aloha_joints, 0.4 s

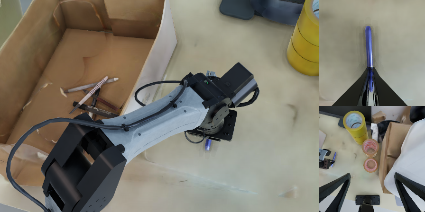R joints -13 76 99 -84 -7 -11, 274 -352 310, 50 1 -87, 0 -100 -1, 98. L joints -47 126 97 -53 -5 -34, 321 -11 20, 16 -4 -99, -22 -98 0, 10. Camera 0 -1 855, 41 12 -90, 5 -99 -11
[-0.823, 2.206, 1.697, -0.922, -0.096, -0.596, 0.10, -0.227, 1.325, 1.729, -1.463, -0.116, -0.187, 1.00]

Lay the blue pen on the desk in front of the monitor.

[-0.821, 2.210, 1.692, -0.901, -0.099, -0.590, 0.23, -0.227, 1.325, 1.729, -1.463, -0.116, -0.187, 1.00]
